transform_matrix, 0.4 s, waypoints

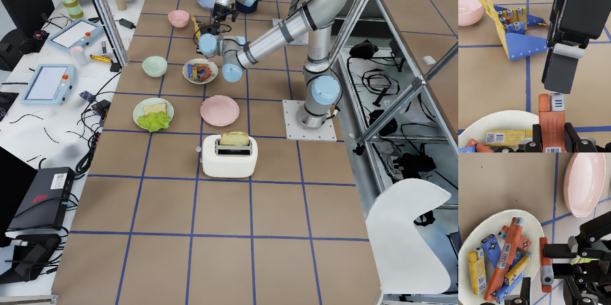R 518 11 174, 25 69 -68, -1 71 71, 33. L 523 58 141, 0 -71 -70, -100 -1 0, 25. Camera 456 1138 999, -4 -49 -87, -100 -1 5
right matrix: -0.967 -0.013 0.254 0.518 0.171 0.708 0.685 0.011 -0.189 0.706 -0.682 0.174; gripper: 0.033
left matrix: 0.008 -1.000 0.004 0.523 -0.704 -0.009 -0.710 0.058 0.710 0.003 -0.704 0.141; gripper: 0.025

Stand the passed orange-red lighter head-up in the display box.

right matrix: -0.967 -0.005 0.255 0.519 0.178 0.704 0.687 0.028 -0.183 0.710 -0.680 0.155; gripper: 0.025
left gripper: 0.000
